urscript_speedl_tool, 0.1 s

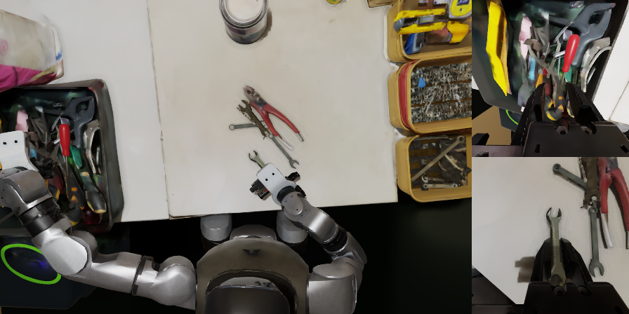R 25 856 -113, -42 78 46, 75 2 66, 14. L -481 704 -80, -23 96 15, 96 20 18, 32. Camera 874, -6 99 -9, 100 6 0

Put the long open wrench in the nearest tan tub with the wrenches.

speedl(in_tool([0.060, 0.020, -0.084, -0.11, -0.02, -0.03]), a=5) # right
rq_move(255) # right
speedl(in_tool([0.000, 0.000, 0.000, 0.00, 0.00, 0.00]), a=5) # left
rq_move(155) # left
